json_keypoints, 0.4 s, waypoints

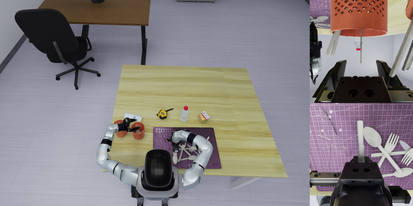R 266 -89 50, 1 -1 -100, 7 -100 1, 9. L 348 171 160, 45 -84 -31, 88 48 -1, 56. Camera -184 20 1184, 57 4 -82, 9 -100 1
{"right": {"points": [264.4, -87.8, 169.5, 265.1, -74.6, 49.4, 267.2, -103.2, 49.7]}, "left": {"points": [293.8, 271.4, 197.2, 381.5, 189.3, 160.0, 315.3, 153.1, 160.4]}}

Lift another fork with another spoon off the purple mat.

{"right": {"points": [297.4, -95.1, 192.3, 357.9, -80.9, 89.2, 358.0, -100.9, 88.4]}, "left": {"points": [293.8, 271.4, 197.2, 381.6, 189.3, 159.9, 314.8, 152.9, 160.3]}}
